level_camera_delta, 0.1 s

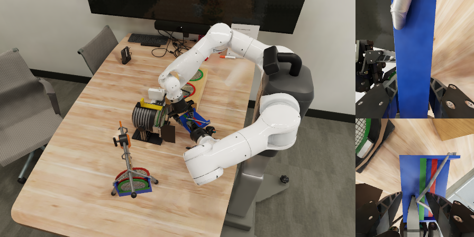R 47 911 869, 34 93 -12, 85 -25 47, 54. L 55 927 857, -41 27 87, 34 93 -13, 33. Camera 1042, 0 71 70, 100 0 0

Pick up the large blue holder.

R500500500500500500479 L497502506499500500467
